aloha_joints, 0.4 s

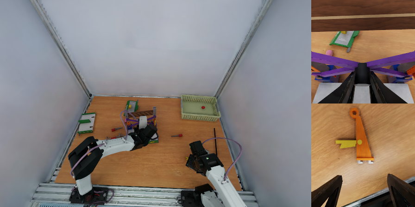R joints 15 52 37 -66 8 42, 148 -290 91, 18 -9 -98, -47 -88 -1, 65. L joints -50 110 68 -6 -50 -37, 394 44 119, 86 18 -48, 17 -98 -6, 20. Camera -51 -64 895, 63 2 -77, 3 -100 0
[-0.864, 1.914, 1.183, -0.111, -0.879, -0.652, 0.22, 0.263, 0.904, 0.651, -1.157, 0.141, 0.736, 0.71]

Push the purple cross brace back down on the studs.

[-0.891, 1.934, 1.189, -0.021, -0.804, -0.574, 0.00, 0.263, 0.904, 0.651, -1.157, 0.141, 0.736, 0.71]
